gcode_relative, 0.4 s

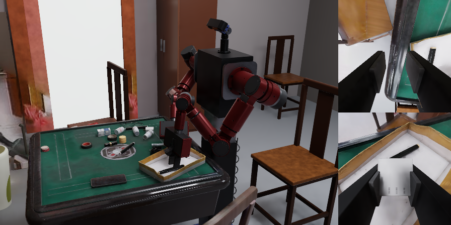R 346 166 84, 22 61 -76, 94 -35 0, 27. L 424 372 125, 13 2 -99, 17 -99 1, 30. Camera 899 1615 850, -32 -88 -34, -94 34 0

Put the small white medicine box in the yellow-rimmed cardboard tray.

T1 G91 G1 X-1.7 Y5.5 Z-37.2 A0.0 B-0.1 C0.2 S22.3
T2 G91 G1 X0.0 Y0.0 Z0.0 A0.0 B0.0 C0.0 S29.9
